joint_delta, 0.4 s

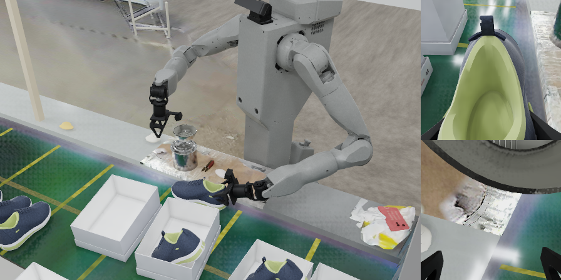R joints -24 -55 41 115 35 3 91, 464 -239 171, 4 2 -100, 68 73 4, 89. L joints -22 34 -9 -106 15 3 37, 420 172 64, 55 -76 -34, -81 -59 0, 64. Camera 1258 1398 1351, -45 -69 -56, -84 55 0

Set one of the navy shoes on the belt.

R500500500500500500500499 L508492492523494475500459
